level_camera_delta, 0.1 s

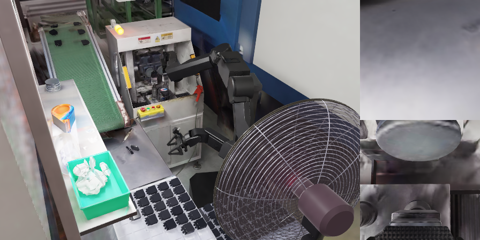R -114 1084 2322, -22 84 49, 91 0 41, 47. L -57 1115 1350, -88 47 -9, -11 0 99, 75. Camera 1235, 0 56 83, 100 0 0

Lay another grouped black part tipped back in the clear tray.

R499500502500500500490 L500500500500500500501
